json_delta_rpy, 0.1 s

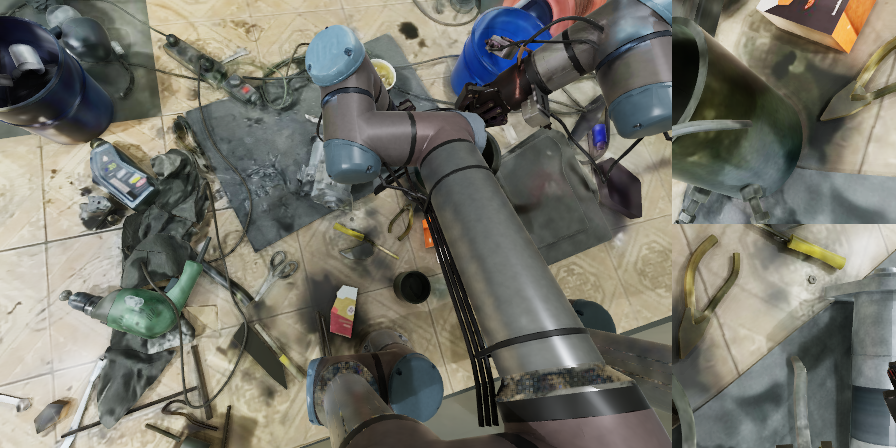R 492 -19 264, 6 44 -90, 37 83 43, 14. L 504 97 215, -4 -55 -83, -29 81 -52, 28. Camera 246 367 781, 17 -16 -97, -25 -96 11

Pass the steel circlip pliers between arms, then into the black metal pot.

{"right": {"position": {"x": -5.0, "y": -11.2, "z": 2.6}, "rotation": {"roll": -2.9, "pitch": 1.3, "yaw": -3.7}, "grip": 0.00}, "left": {"position": {"x": -12.0, "y": -9.0, "z": -12.1}, "rotation": {"roll": 2.6, "pitch": -3.0, "yaw": -5.7}, "grip": 0.32}}
